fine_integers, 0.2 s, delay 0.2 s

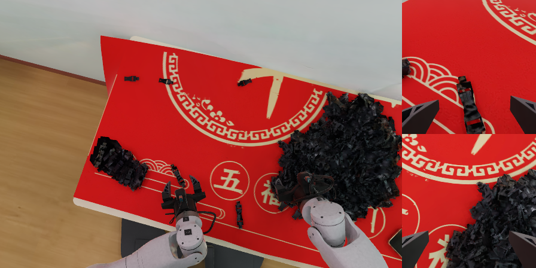R 360 -325 178, 54 11 -83, 25 -97 3, 80. L 359 40 58, 76 21 -62, 29 -95 4, 80. Camera 251 -34 1255, 23 1 -97, 3 -100 0
35980,-32508,17780,-29458,-3829,-8927,8000,35874,4043,5773,-27071,-4335,-13244,8000

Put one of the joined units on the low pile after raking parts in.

35980,-32508,17780,-29458,-3829,-8927,8000,34676,4451,4920,-26958,-4230,-12811,8000
